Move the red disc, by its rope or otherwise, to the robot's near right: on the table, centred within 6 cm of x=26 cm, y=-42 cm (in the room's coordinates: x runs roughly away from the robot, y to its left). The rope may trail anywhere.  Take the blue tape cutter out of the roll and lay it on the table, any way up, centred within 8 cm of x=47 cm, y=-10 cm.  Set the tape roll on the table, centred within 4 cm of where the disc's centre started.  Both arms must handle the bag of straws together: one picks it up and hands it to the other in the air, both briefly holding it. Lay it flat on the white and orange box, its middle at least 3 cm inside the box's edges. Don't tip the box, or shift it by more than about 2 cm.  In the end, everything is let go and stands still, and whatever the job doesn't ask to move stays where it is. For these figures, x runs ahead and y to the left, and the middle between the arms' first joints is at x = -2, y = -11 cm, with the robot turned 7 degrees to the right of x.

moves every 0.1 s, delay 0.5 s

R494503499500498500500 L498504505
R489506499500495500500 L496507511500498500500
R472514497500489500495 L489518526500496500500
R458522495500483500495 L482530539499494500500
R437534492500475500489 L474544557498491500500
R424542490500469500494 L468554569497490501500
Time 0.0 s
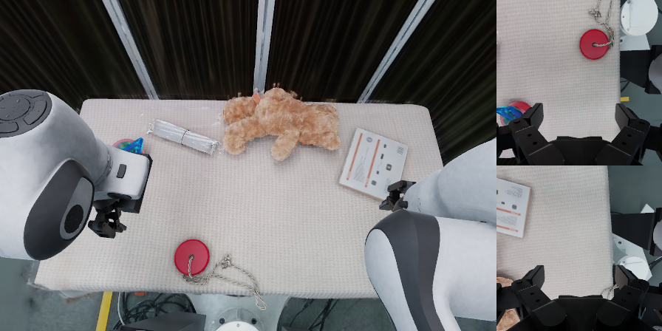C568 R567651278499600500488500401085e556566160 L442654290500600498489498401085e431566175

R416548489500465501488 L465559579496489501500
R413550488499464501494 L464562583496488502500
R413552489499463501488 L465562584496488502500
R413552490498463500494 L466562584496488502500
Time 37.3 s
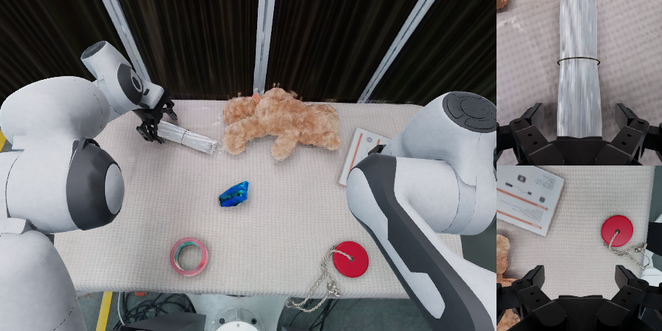C568 R569666303500600500500500400085e561559191 L438724371534593487463501407084e432599280

L498500500
hold
hold
hold
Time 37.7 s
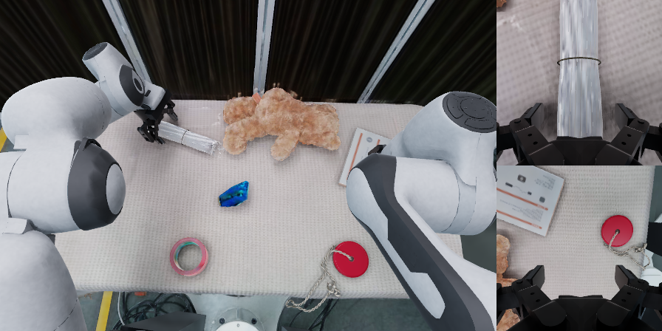C568 R569666303500600500500500400085e561559191 L439724370533594488463501407084e433599280

L500499500500499500460
L500499500500499500460
L500499500500499500460
L500499499499500500460
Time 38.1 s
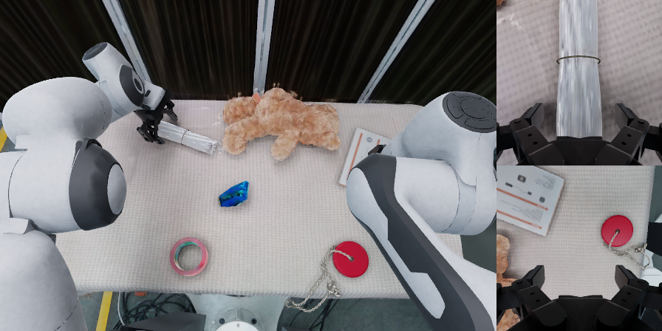C568 R569666303500600500500500400085e561559191 L438724370532594488463501407084e433599280

L500499499499500500460
L500500499499500500460
L500500499499500500460
R498500502 L497495500499500500460
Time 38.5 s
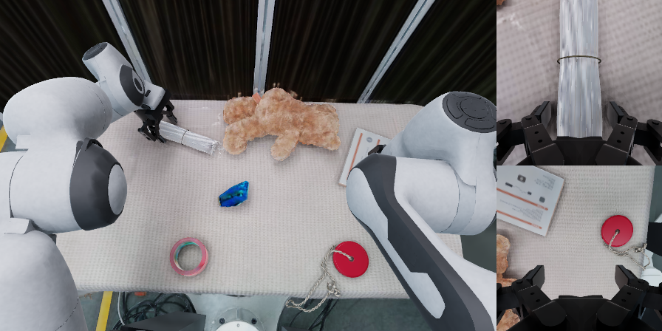C568 R569666303500600500500500400085e561559191 L438724371533594488463501407054e433599280

R495500503 L493489501
R488501507500501502500 L488472500
R482502510500501504500 L483455499
R471503516500502507500 L487432489
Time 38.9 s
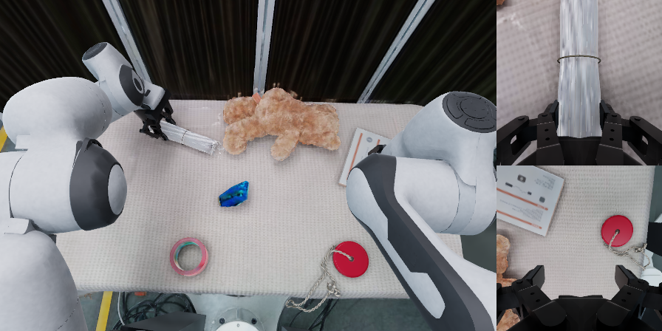C568 R569666303500600500500500400085e561559191 L438724371532594488463501407043e433598280

R462504520500502509500 L492415480
R452505526500502510500 L505415468499499500490
R446506530500502511500 L515422457498497501490
R443506533500502512500 L535441446497494502490
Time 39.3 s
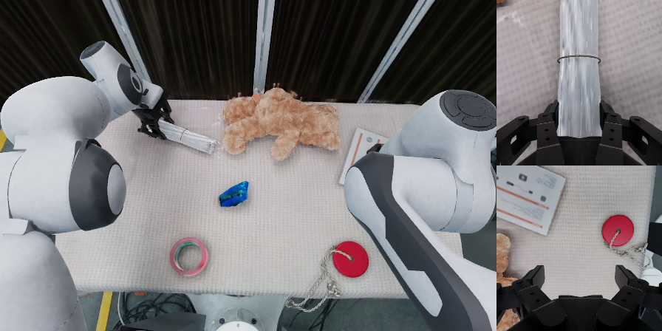C568 R568666304499600500500500400085e561558193 L436721371532594488464501407043e433596279

R442506534500503512500 L551458439496491503490
R445506533500503512500 L567476437497489503490
R448505531500503511500 L575487438498487503490
R453504528500503510500 L578493440499486502490
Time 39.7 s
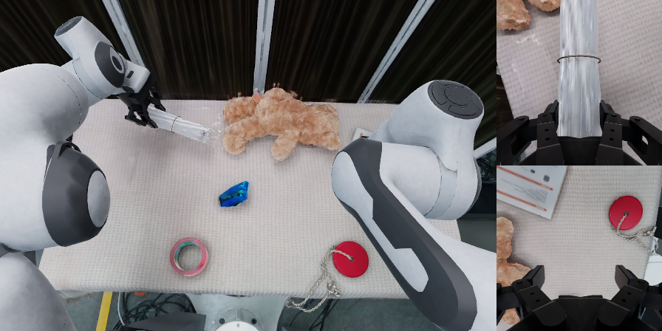C568 R556667310490600500499500400085e560559199 L436698369535593491464504407043e433585270

R457503526501502509500 L577494441499486501490
R463502523501502508500 L568493447499487501490
R467501520501502508500 L559492453499488501490
R473500516501502507500 L547491462500489501490
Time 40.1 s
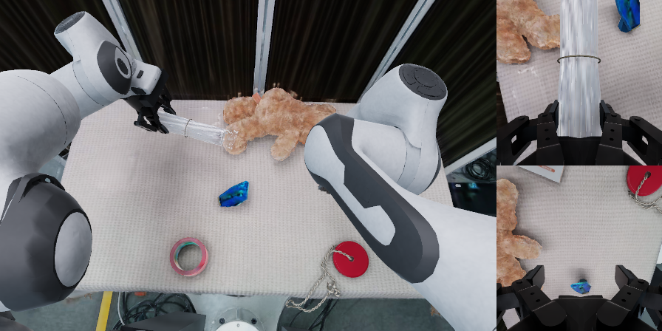C568 R540669319479598500497500400085e559560208 L453689354534594492473501404043e437573256

R477499514501501506500 L538491470500490501490
R483499510501501504500 L525492478500492500490
R486498508501501503500 L517492484500494500490
R490497505 L509493490500496500490
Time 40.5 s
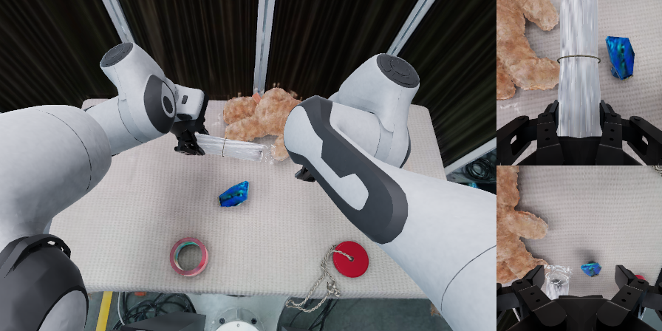C568 R529670326471596501495499400085e557561216 L477689339535594495485500401043e442566244

R492497503 L504493493
R493497502 L503493495
R494497501 L503493496
R494497501 L503493496
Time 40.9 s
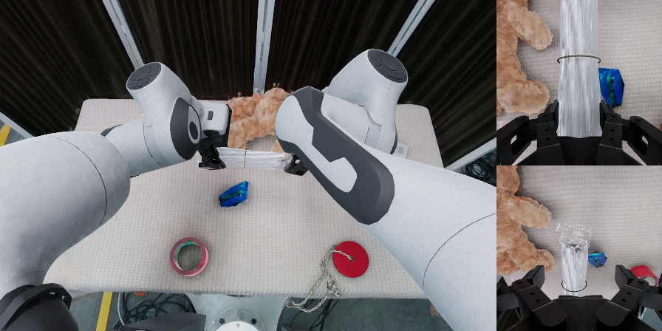C568 R524671329468595501495499400085e556562219 L487689332535594497491500400043e444564239

R494497501 L503493496
R494497501 L503493496
R494497501 L503493496
R495497501 L502493496
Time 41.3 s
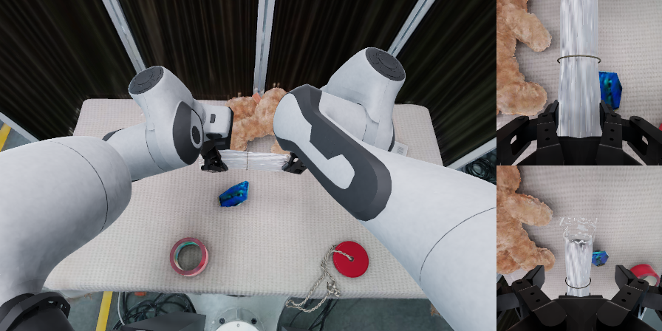C568 R524671329468595501495499400085e556562220 L487689331535594498492500400043e444564238

R497498501 L501495497
L499497498
L498500500
R502499500 L497501500
R502499500 L497501501
L498501501
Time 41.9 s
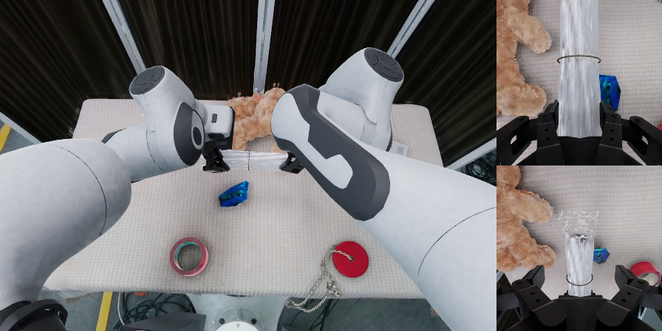C568 R522670330466594502494500400085e556562220 L489687330535594498494501400043e444563237

L498501501
L498501501
L498501501
L498501501
L498501501
L498501501
hold
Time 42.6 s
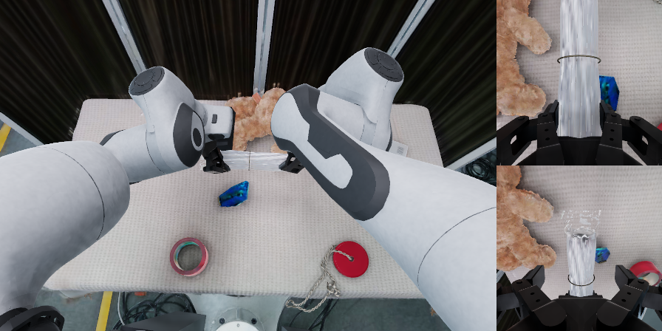C568 R522670330466594502494500400085e556562220 L489687330535594498494501400043e443563236

hold
hold
R498505499
R495512499
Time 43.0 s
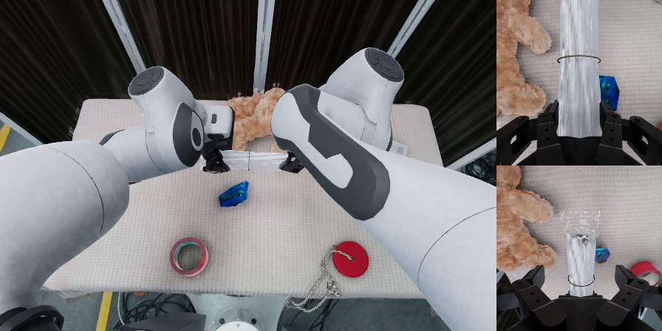C568 R522670330466594502494500400085e556562220 L488687330535594499494501400043e443563236

R492523499
R489534498
R488539498
R488540498
R490533499
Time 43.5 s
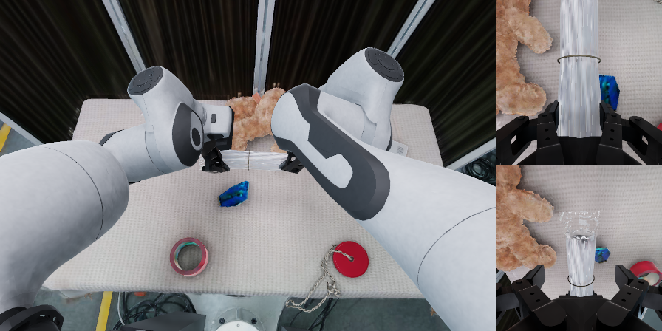C568 R522670330466594502494500400085e555563221 L488687330535594499494501400043e443563236

R492527499
R494519500
R496513499
R497509499
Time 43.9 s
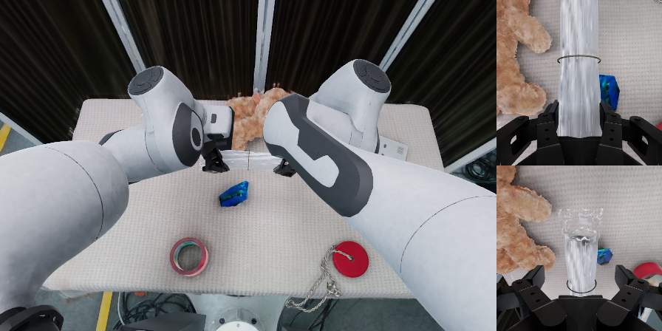C568 R519679330466594503493500400085e554564224 L488687330535594499494501400043e443563236

R498506499
R498505499
R498505499
R498505498
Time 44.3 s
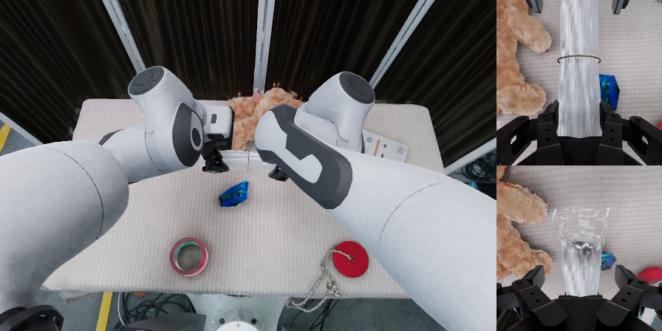C568 R517685330466594502493500400085e553565227 L488687330535594499494501400043e443563236

R499505498
R500504499
R501503499
R501502499
R501502499
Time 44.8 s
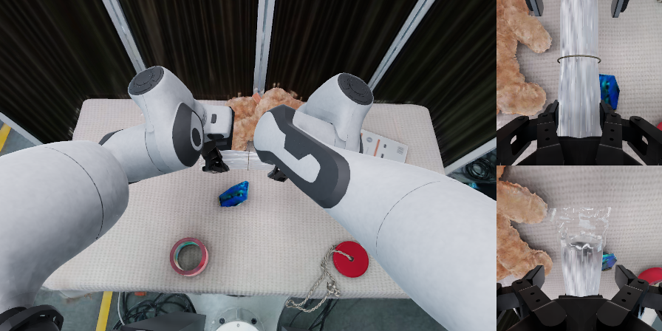C568 R516685330466594502494500400085e553566228 L488687330535594498494501400043e443563236

R501502499
R501502499
R501502499
R502501500
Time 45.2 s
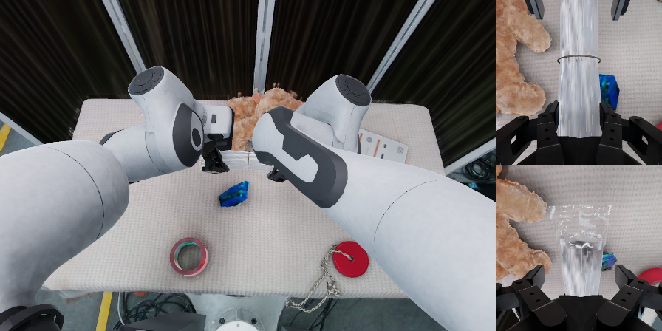C568 R516686330466594502494500400085e552566228 L488687330535594498494500400043e443563236

hold
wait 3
R500499500500500500460
R500499500500500500460
R500499500500500500460
